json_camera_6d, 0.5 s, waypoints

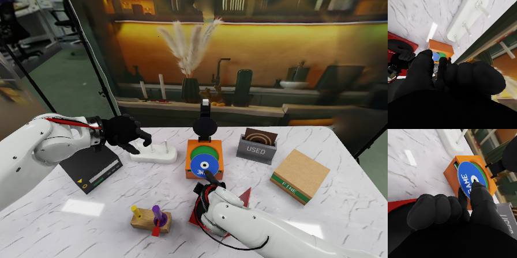R 48 178 700, -13 -71 69, -2 -70 -72, 19, tips 3 -130 190, 6 -170 191, 10 -130 121, 20 -128 110, 29 -125 98. L -176 66 607, 25 77 59, 50 -62 60, 24, tips -40 139 182, -37 182 183, -16 137 116, -2 136 108, 9 134 100. Camera 702, -2 -71 -71
{"right": {"position": [0.048, 0.178, 0.700], "rotation": [-0.992, 0.105, -0.074, -0.020, -0.697, -0.717], "gripper": 0.019, "thumb": [0.003, -0.130, 0.190], "index": [0.006, -0.170, 0.191], "middle": [0.010, -0.130, 0.121], "ring": [0.020, -0.128, 0.110], "little": [0.029, -0.125, 0.098]}, "left": {"position": [-0.176, 0.066, 0.607], "rotation": [-0.829, -0.147, 0.539, 0.502, -0.621, 0.602], "gripper": 0.024, "thumb": [-0.040, 0.139, 0.182], "index": [-0.037, 0.182, 0.183], "middle": [-0.016, 0.137, 0.116], "ring": [-0.002, 0.136, 0.108], "little": [0.009, 0.134, 0.100]}}

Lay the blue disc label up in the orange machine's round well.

{"right": {"position": [0.046, 0.196, 0.684], "rotation": [-0.991, 0.108, -0.076, -0.022, -0.701, -0.713], "gripper": 0.022, "thumb": [0.003, -0.131, 0.190], "index": [0.006, -0.170, 0.191], "middle": [0.010, -0.130, 0.121], "ring": [0.020, -0.128, 0.110], "little": [0.029, -0.125, 0.098]}, "left": {"position": [-0.176, 0.066, 0.607], "rotation": [-0.828, -0.147, 0.540, 0.503, -0.621, 0.601], "gripper": 0.026, "thumb": [-0.039, 0.140, 0.182], "index": [-0.037, 0.181, 0.183], "middle": [-0.016, 0.137, 0.116], "ring": [-0.002, 0.136, 0.108], "little": [0.009, 0.134, 0.100]}}
